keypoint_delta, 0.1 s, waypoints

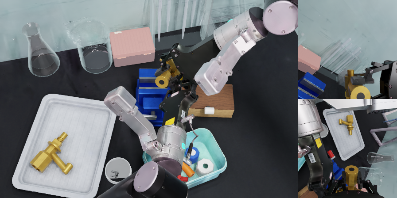R 35 632 449, -73 68 -6, -62 -63 47, 23. L 71 684 468, 19 15 97, 69 -72 -3, 21. Camera 852, 0 85 53, 100 0 0

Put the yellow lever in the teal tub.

R500499501492492506508509493 L509509493490512500511490500
